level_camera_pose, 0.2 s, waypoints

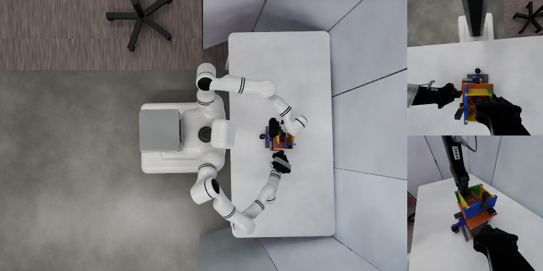R 431 1903 -36, 35 71 61, 87 0 -50, 0. L 410 1834 86, -1 100 -2, 4 2 100, 10. Camera 2007, 0 100 3, 100 0 0
R608976241535571561587500450000 L603958271499600498504502600010

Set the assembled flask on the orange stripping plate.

L602960271499600498504502600000
